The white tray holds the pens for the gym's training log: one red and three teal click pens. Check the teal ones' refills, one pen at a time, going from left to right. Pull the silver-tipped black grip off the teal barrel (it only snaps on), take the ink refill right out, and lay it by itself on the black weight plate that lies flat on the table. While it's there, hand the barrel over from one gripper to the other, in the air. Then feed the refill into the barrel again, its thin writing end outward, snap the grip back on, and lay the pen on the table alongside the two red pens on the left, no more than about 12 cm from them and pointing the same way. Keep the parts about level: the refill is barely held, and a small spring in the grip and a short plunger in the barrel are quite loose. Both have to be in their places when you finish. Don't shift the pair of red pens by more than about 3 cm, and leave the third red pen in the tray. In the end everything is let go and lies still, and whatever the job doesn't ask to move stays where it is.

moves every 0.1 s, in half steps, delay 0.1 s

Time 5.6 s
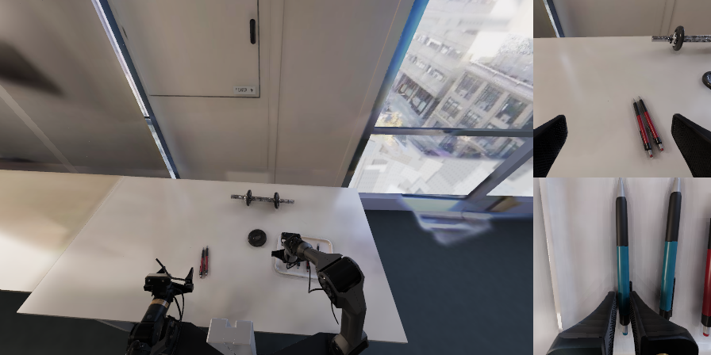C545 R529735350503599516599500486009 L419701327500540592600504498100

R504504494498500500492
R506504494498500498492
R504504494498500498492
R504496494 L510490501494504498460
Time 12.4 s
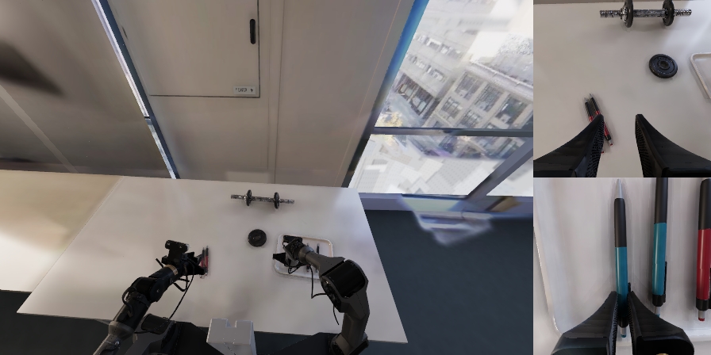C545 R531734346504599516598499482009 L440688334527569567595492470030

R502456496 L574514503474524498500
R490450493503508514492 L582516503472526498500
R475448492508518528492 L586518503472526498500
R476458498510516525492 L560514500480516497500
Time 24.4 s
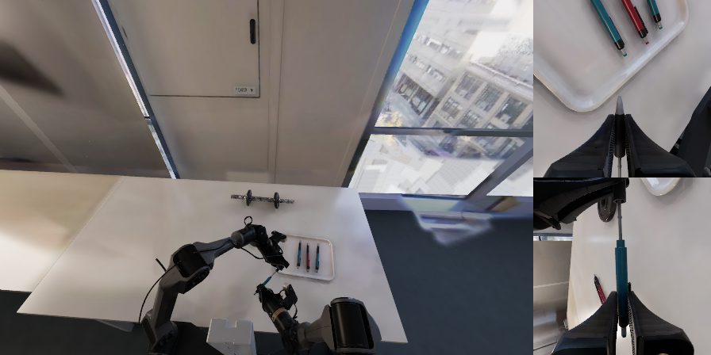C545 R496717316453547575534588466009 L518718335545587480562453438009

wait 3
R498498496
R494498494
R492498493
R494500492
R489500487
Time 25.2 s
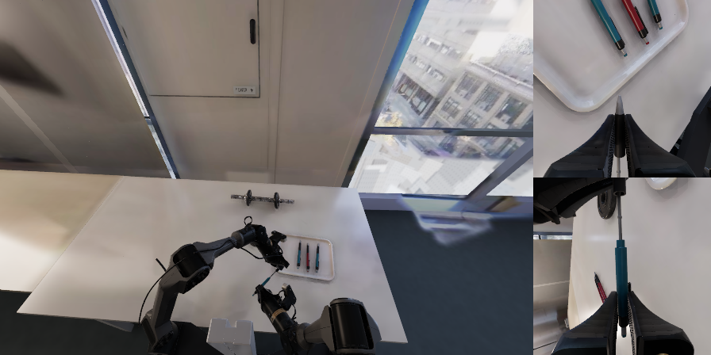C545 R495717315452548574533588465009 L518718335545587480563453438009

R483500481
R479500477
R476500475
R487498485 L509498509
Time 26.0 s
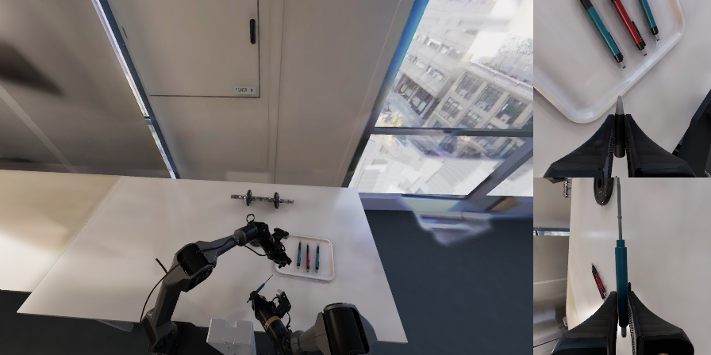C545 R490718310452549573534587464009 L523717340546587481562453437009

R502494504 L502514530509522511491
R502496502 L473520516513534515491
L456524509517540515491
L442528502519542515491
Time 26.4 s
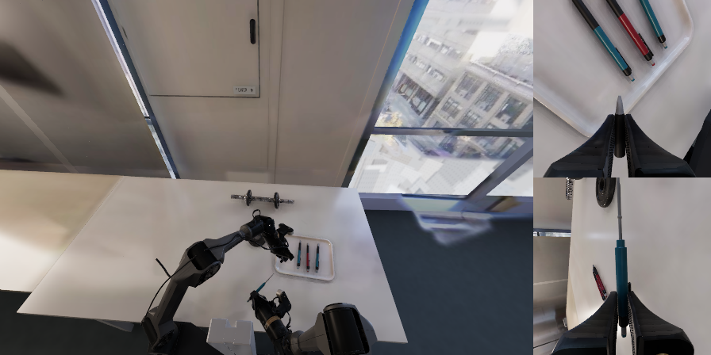C545 R490718311453548574534587466009 L521719344538591481555461426009

L436528500521542515491
L430526496523544513491
L430522496525544510491
L432520498526544506491
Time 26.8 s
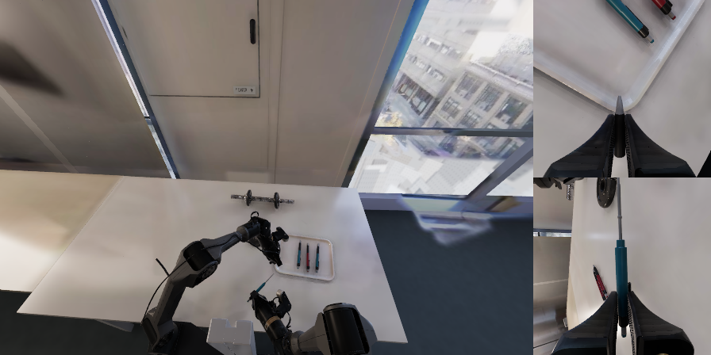C545 R490717311453548574534587466009 L509723342525595482538473412009

L434522502526542504491
L436522502526542504491
L442522504526542502491
L462514504520530501491
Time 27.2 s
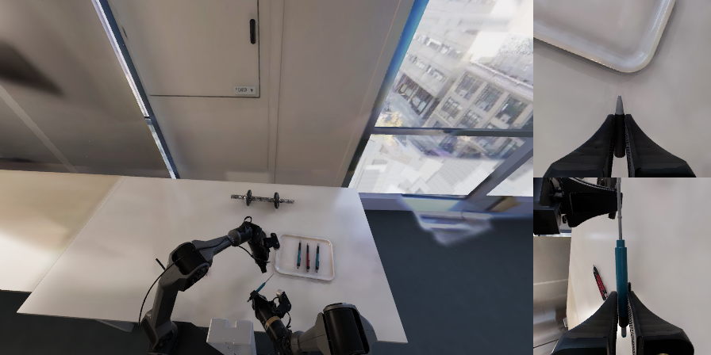C545 R490717311453548574534587466009 L497727341519597489517485403009

L470516506520530499491
L474518506520530499491
L478518503518528499491
L488520505512518499491
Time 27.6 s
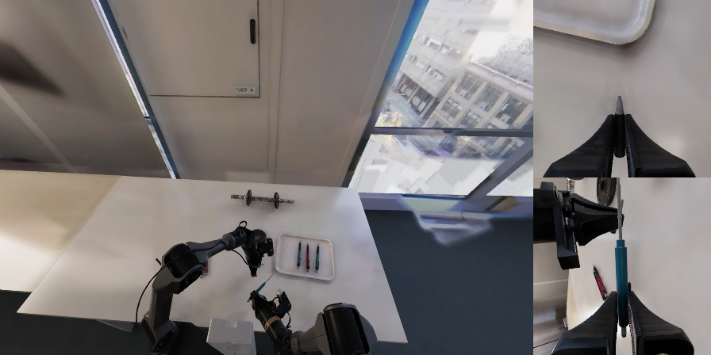C545 R490717311453548574534587466009 L492730341518598494501494400009

L496520504508508499491
L500518506
L502520504
L502522502
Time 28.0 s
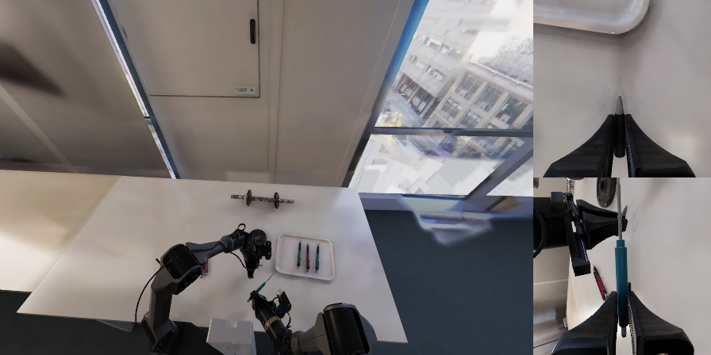C545 R490717311453548574534587466009 L491732342519598497498497400009

L502526500
L502524498
L502522498
L504518496
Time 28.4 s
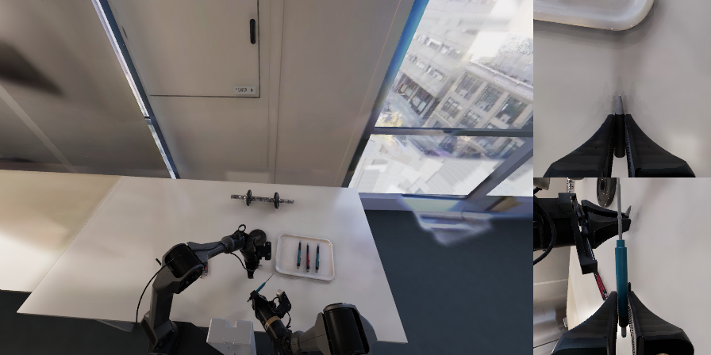C545 R490717311453548574534587466009 L491734342518598498498498400009

L504516496
L504514496
L504512496498502500514
L504510496498502500513
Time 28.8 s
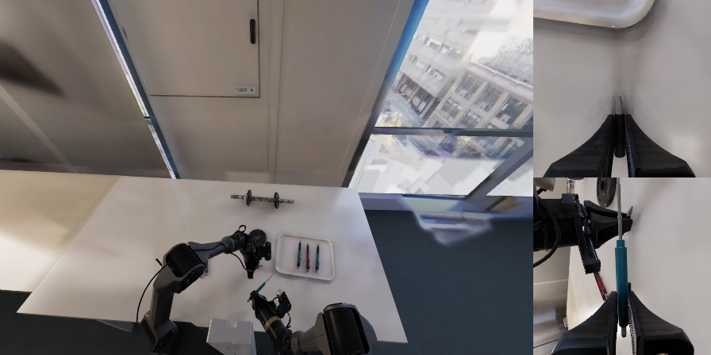C545 R490717311453548574534587466009 L491735342518598498497499400010

L504510496498500500510
L504508496
L504504498
hold
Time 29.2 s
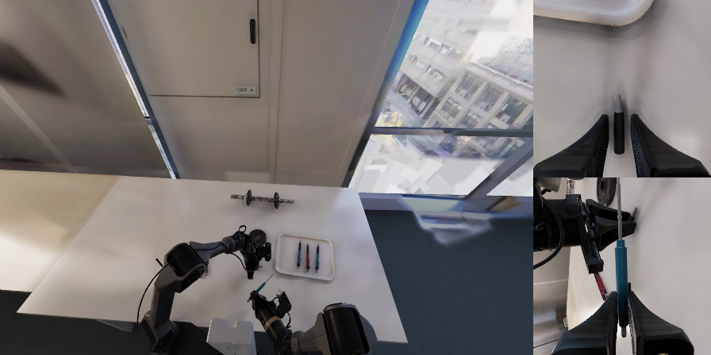C545 R490717311453548574534587466009 L491736342518598498497498400021

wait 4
L500494500
L500488500
L500476500
L500462500
L504448496494488496500
L505440492488478493500
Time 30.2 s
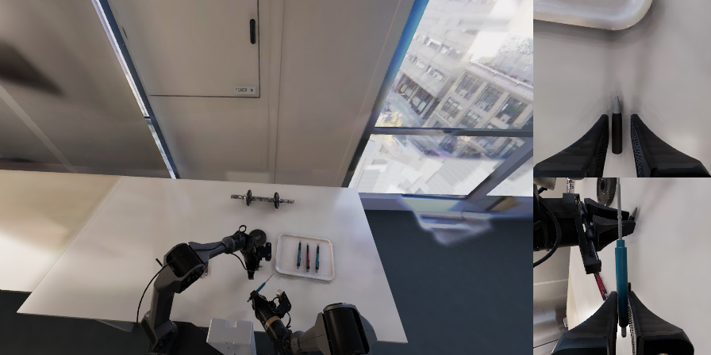C545 R490717311453548574534587466009 L491734342519598497498497400021

L509438483483466489500
L511436479479460487500
L512434475479456485500
L514434471477456485500
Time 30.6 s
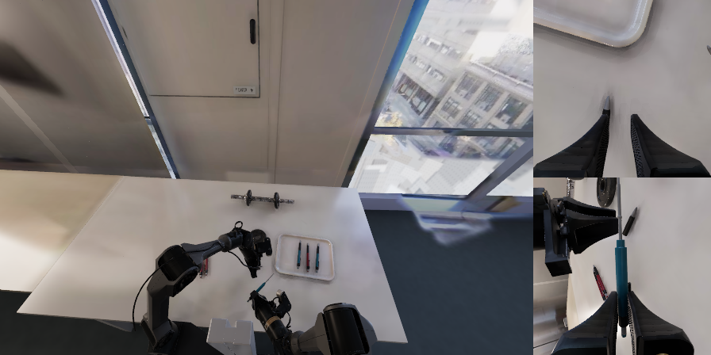C545 R490717311453548574534587466009 L494724338525596492518487402021

L514436469477458485500
L510440467475458488500
L510444465473458488500
L510444467473456488500
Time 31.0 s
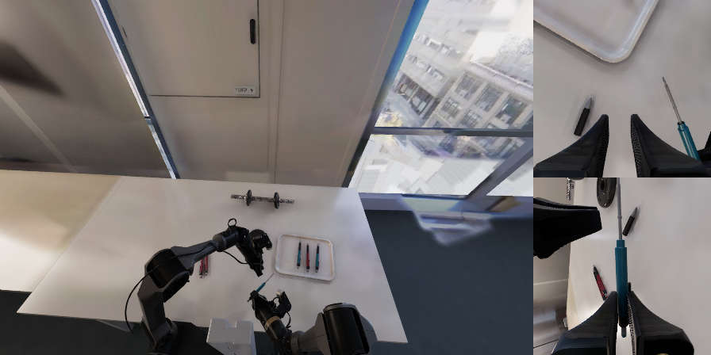C545 R490717311453548574534587466009 L497715334535593488538474411021

L512448467473456488500
L512452469475458488500
L512462471475460488500
L512470475477464489500
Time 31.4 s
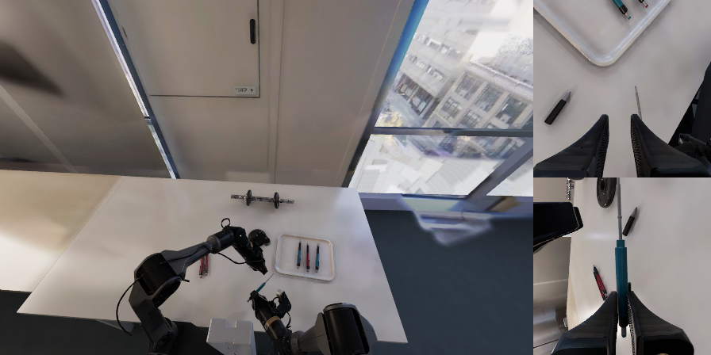C545 R490717311453548574534587466009 L499709330543589486554462425021

L511478481483474491500
L509490489492486495500
L510498495498494496500
L510504497
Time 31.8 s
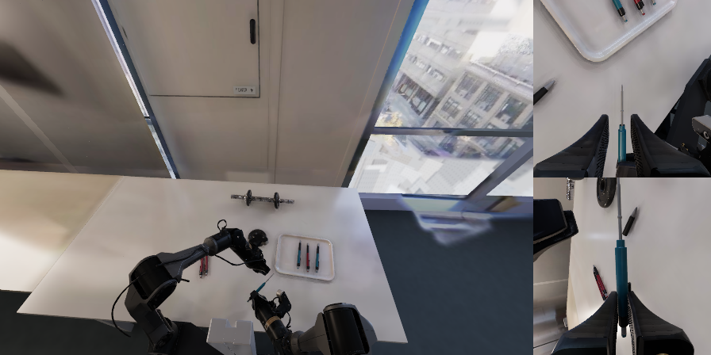C545 R490717311453548574534587466009 L501707327548586484562453437021

L510508497
L508512498
L506508498
L502506500
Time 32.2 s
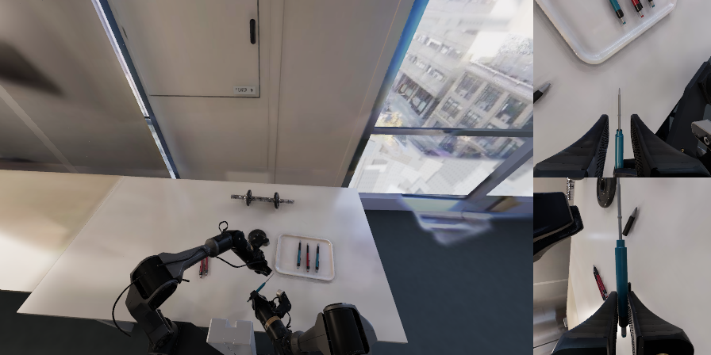C545 R490717311453548574534587466009 L502708326549586484563453438021

hold
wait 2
L512514501
L524528504502502502500
L530536502
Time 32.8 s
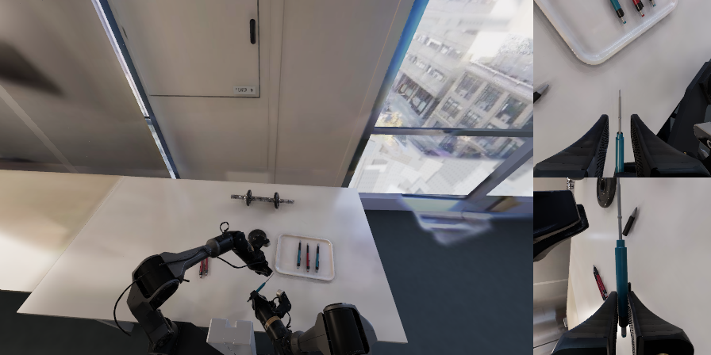C545 R490717311453548574534587466009 L504711326548586484563453438021

L532534502
L526522504
L522512505
L516504505
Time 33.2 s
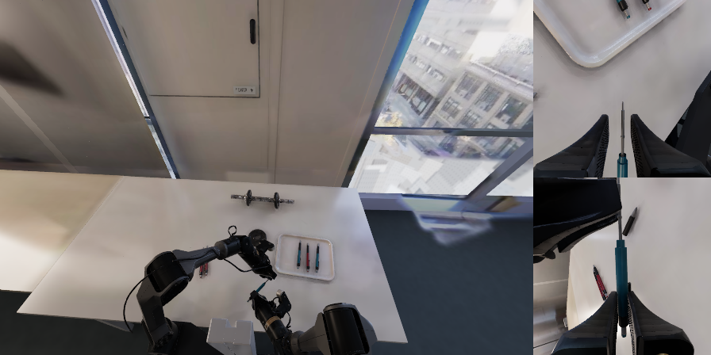C545 R490717311453548574534587466009 L507717326547587484563454438021

L512500505
L510496505502502496486
L508494505502502498486
L506494506502500498493
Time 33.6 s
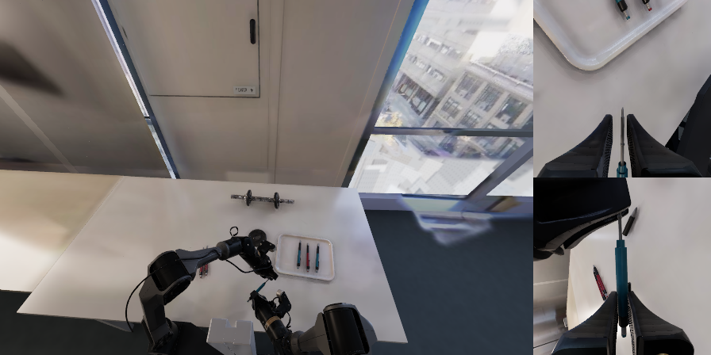C545 R490717311453548574534587466009 L508718326548586484563454437006

L506494504
L504494504
L504494504
L502496504
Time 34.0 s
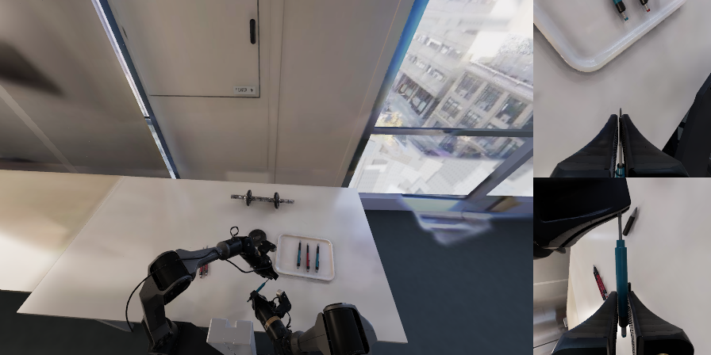C545 R490717311453548574534587466009 L508718326548586484562454437004

L502496504502500500496
hold
hold
hold
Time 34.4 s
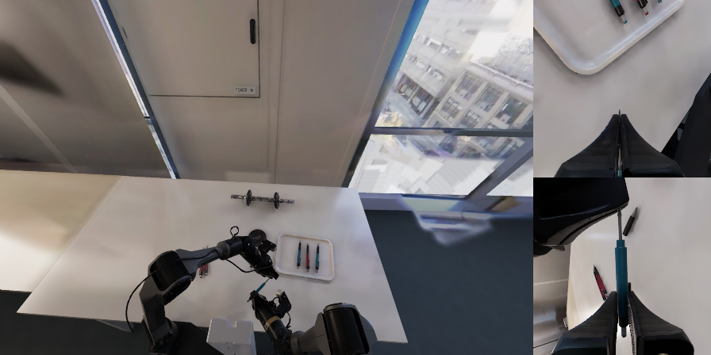C545 R490717311453547574534588466009 L509718326548586485562454437001

hold
L509498511
L519498521
L530498532
L536498538
L539500540
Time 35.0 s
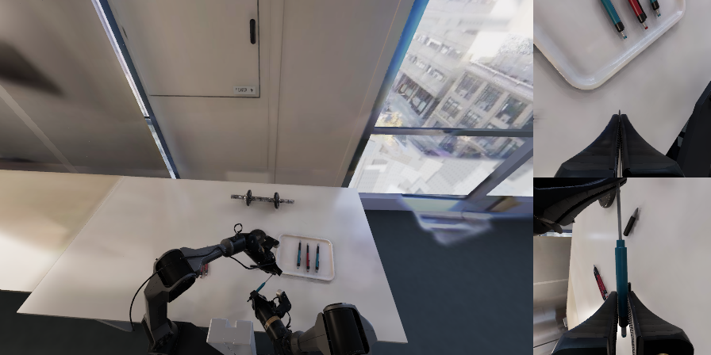C545 R490717311453547575534588466009 L514717331549586486562455436001

L539500540
L532500534
L524502529
L500510528502514508500
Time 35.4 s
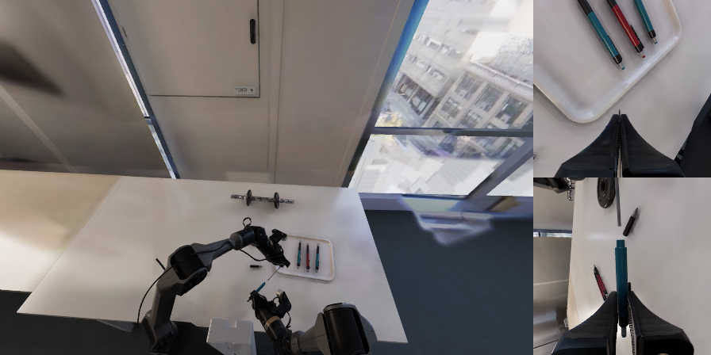C545 R490717311453547575534588466009 L521716338549586487562455435001

L478514531511528513500
L458518537517538517500
L446520539521544517500
L441520544521544517500
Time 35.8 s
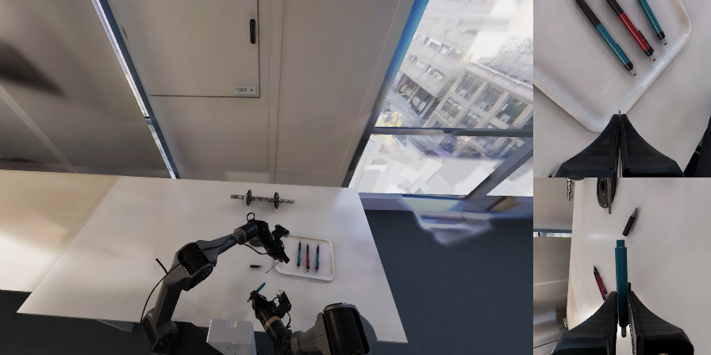C545 R490717311453547574534588466009 L518718345542590487553464423001

L439520546523544517500
L441516548523544517500
L441514550523546517500
L445510554523546515500
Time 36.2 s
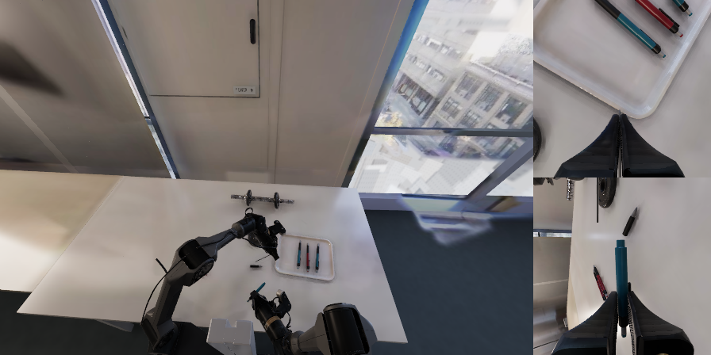C545 R490717311453547574534588466009 L510720353532594491534479408001

L447510555523544515500
L450508559523544513500
L452506561523544513500
L456504559523544511500
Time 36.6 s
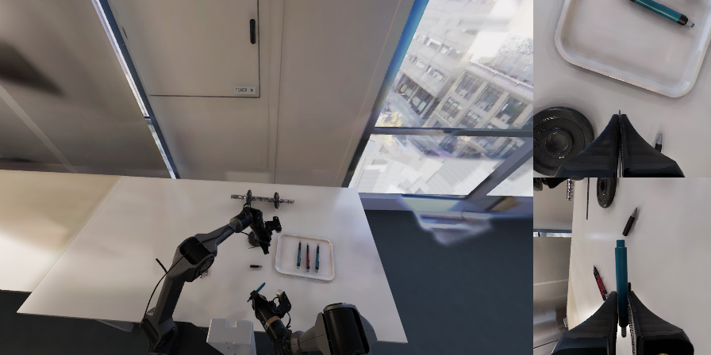C545 R490717311453547574534588466009 L503721364526597498512494401001

L461504553521538511500
L470506540515532509500
L476508532512528507500
L480508525510526507500
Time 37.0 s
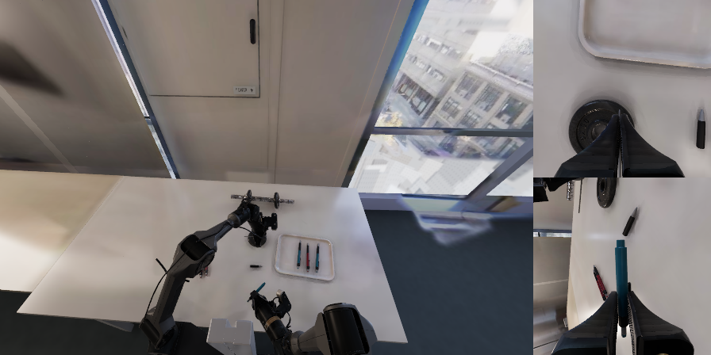C545 R490717311453547574534588466009 L498721372523597504493506400001

L481508521510524505500
L483508519508520505500
L487506515506514504500
L489512511504508504500
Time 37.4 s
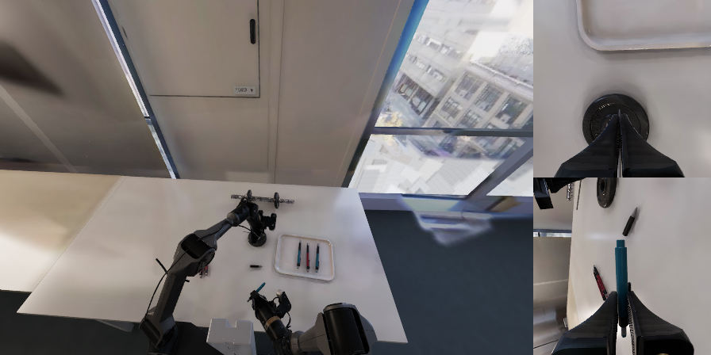C545 R490717311453547574534588466009 L497721374522597506481510402001

L492516506
L492522504
L492522501
L492518499
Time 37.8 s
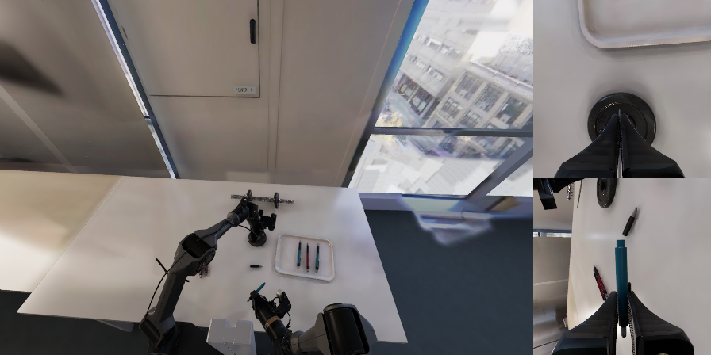C545 R490717311453547574534588466009 L497722376522597507480512403001

L492514497
L492512497
L492512497
L492512497
L492510497
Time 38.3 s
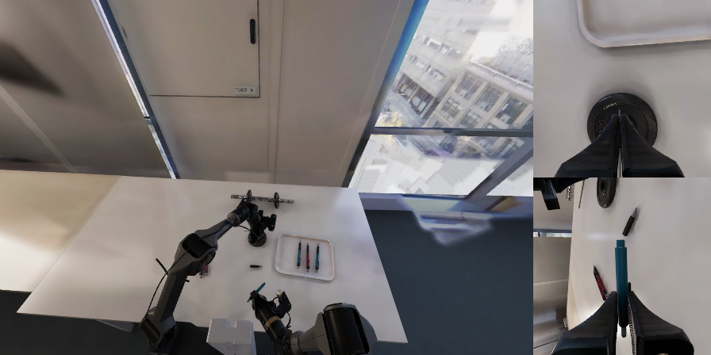C545 R490717311453547574534588466009 L496724375521597507480511403001

L494506498
L496502500
hold
hold
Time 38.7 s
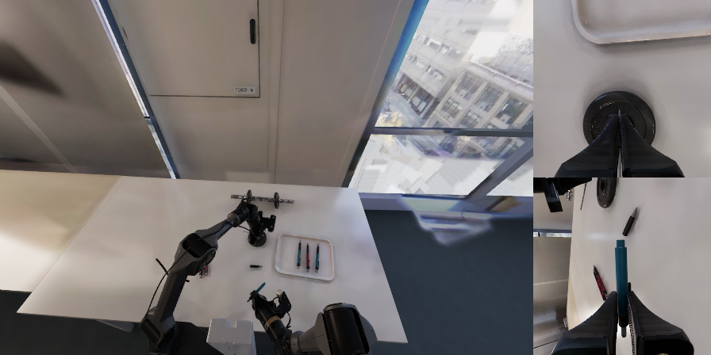C545 R490717311453547574534588466009 L496724375521598506479511403001

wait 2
L520504499
L538510498502500498500
L552514497
L558514494
L554510497504498498500
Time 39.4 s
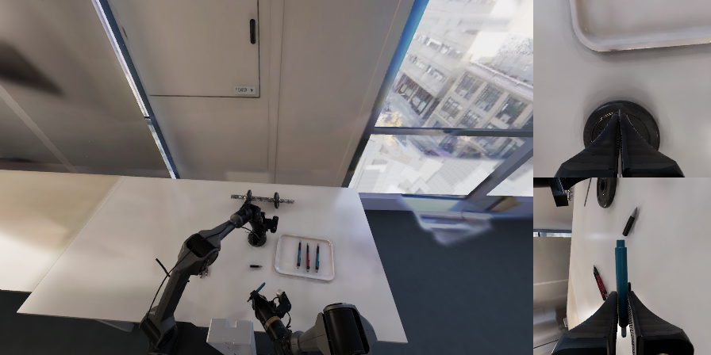C545 R490717311453547574534588466009 L500727375520598506479511403001

L538502498
L528504500
L522508503
L520510503504498498500
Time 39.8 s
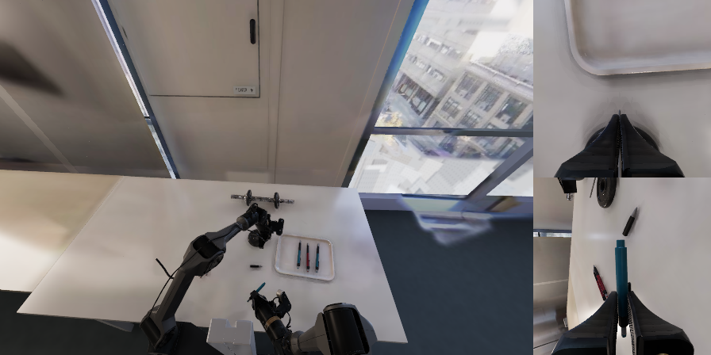C545 R490717311453547574534588466009 L505730375520598507479512403001

L520510501
L518506499
L514506499
L512508499
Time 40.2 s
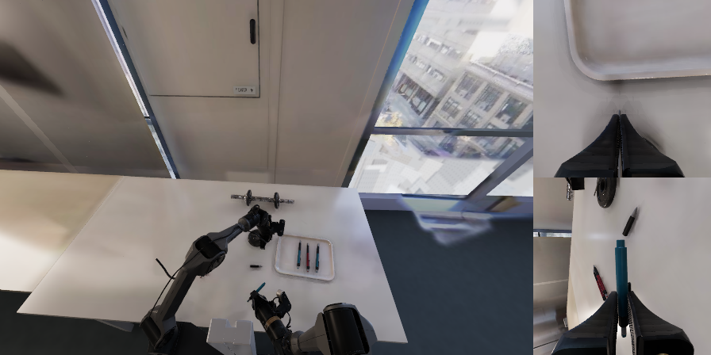C545 R490717311453547574534588466009 L506732375520598509479513403001

L510508497
L508506498
L508504498
L506502496
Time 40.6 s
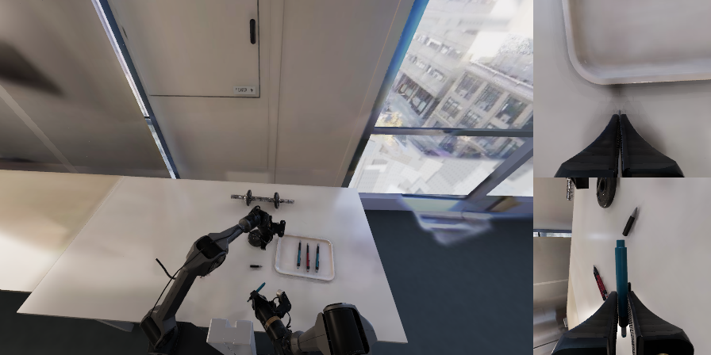C545 R490717311453547574534588466009 L507733375521597509479514403001

L506500496500500498520
L508500496500500498520
L508498496500500498512
L508496496
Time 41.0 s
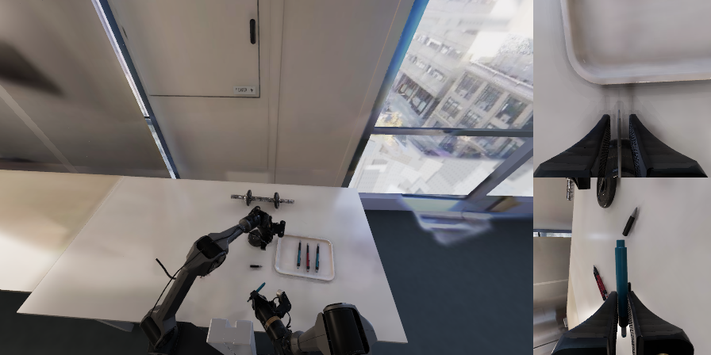C545 R490717311453547574534588466009 L507734375521597509479514403019

L506496498
L504498498
hold
hold
hold
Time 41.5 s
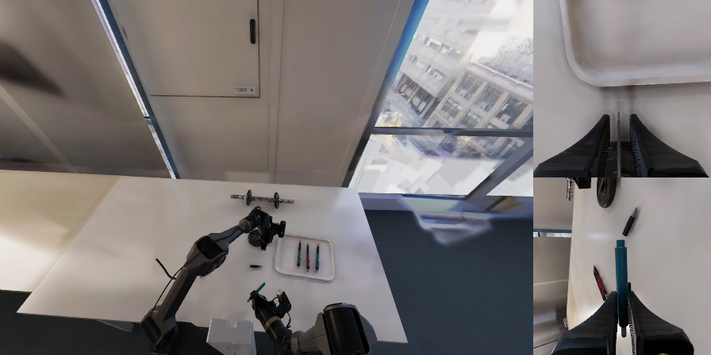C545 R490717311453547574534588466009 L507734375521597509479514403019

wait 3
L500492500
L500486502
L500476502
L500464502
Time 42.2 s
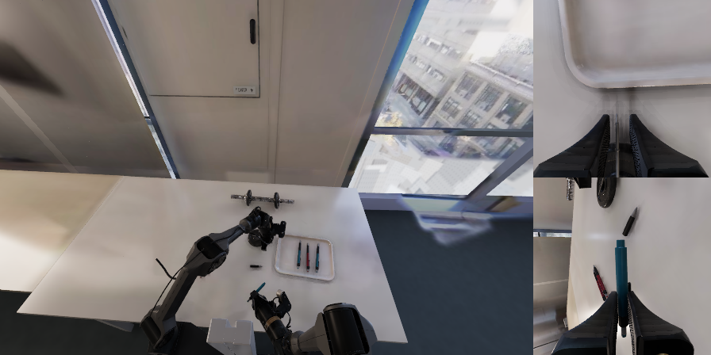C545 R490717311453547574534588466009 L508734375521597509480514403019

L495456482494490496509
L488454467486480493509
L481460445479470491505
L474466432473466492500
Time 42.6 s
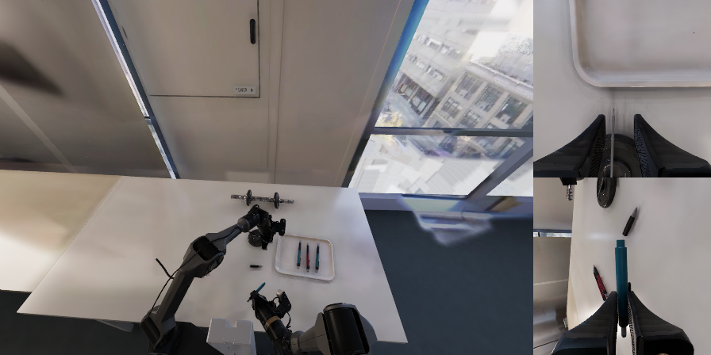C545 R490717311453547574534588466009 L507727370524597506488509401028

L471470424473462492500
L473470422473462490500
L483478447484474493500
L485478449484474493500
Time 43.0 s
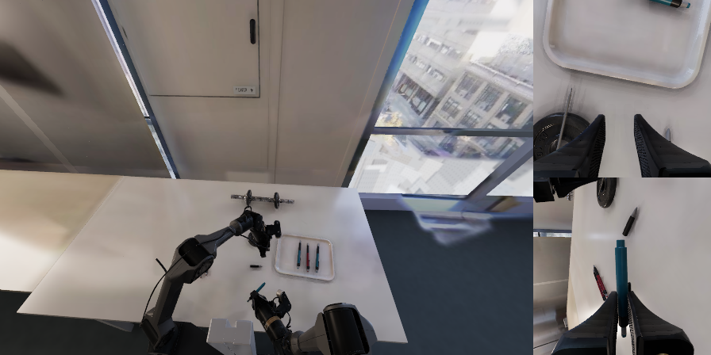C545 R490717311453547574534588466009 L503722357527596497509495400028

L482476441483472491500
L485482449486478493500
L486480443484476493500
L484476437483472491500
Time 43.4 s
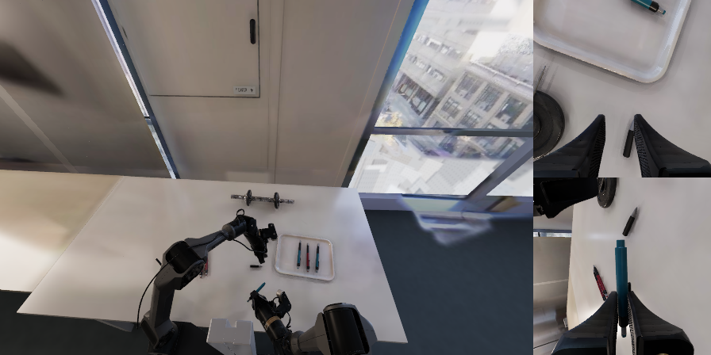C545 R490717311453547574534588466009 L500719349531595493522486403028

L487480447486476493500
L486480443483476491500
L486478435481472491500
L487482447486478493500
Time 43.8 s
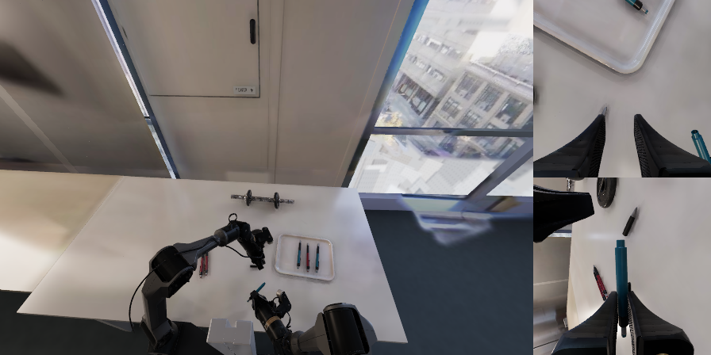C545 R490717311453547574534588466009 L497715338536593490536476410028

L486482443484476493500
L486480437481472491500
L489484451486478493500
L491486450484476493500
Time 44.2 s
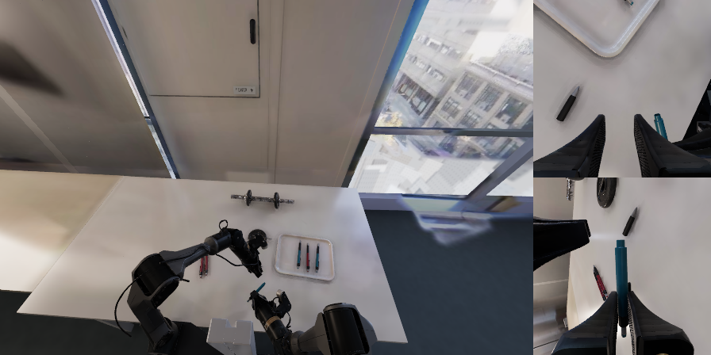C545 R490717311453548574534588466009 L494712328541590487548466419028

L491486454486476493500
L491488454486478495500
L495492460486478495500
L498494466488482495500
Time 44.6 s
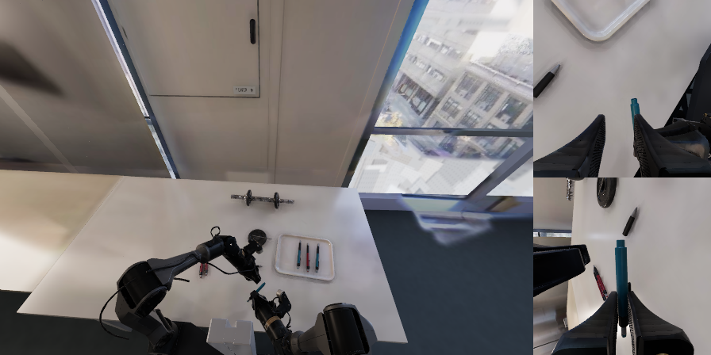C545 R490717311453548574534588466009 L493710321545588485556459428028

L498496472488484495500
L498496476490486495500
L499498486494490496500
L503504492
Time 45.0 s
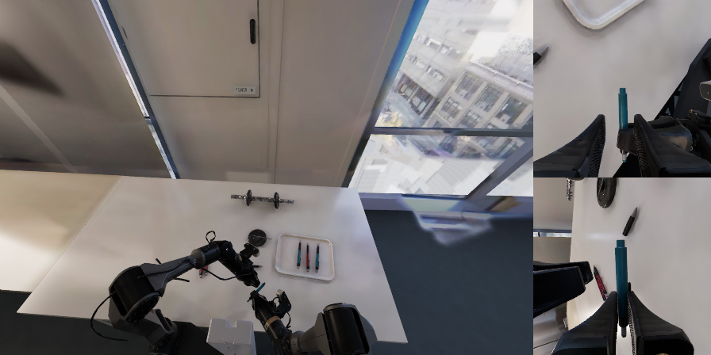C545 R490717311453548574534588466009 L493710317548586484561454436028

L508508496
L510512497
L510516497
L506514498
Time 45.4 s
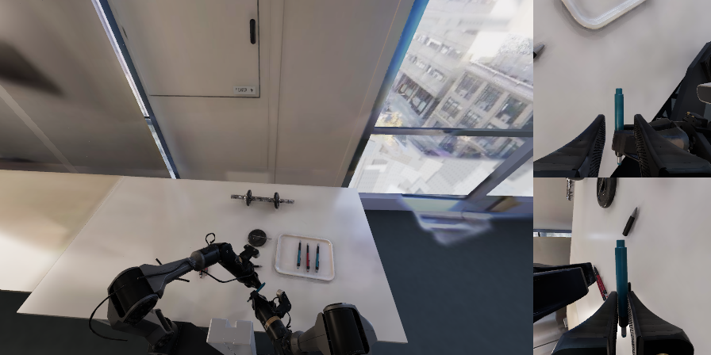C545 R490717311453548574534588466009 L494710316550585485562453437028

L502512498
L500510498
L500508500
L500508500
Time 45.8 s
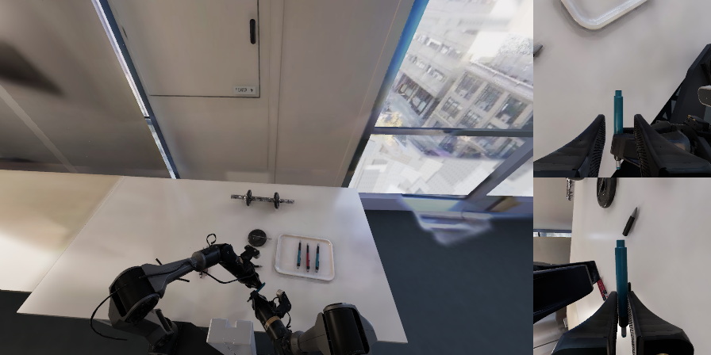C545 R490717311453548574534588466009 L494711316550585485563453438028

L500506498
hold
hold
hold
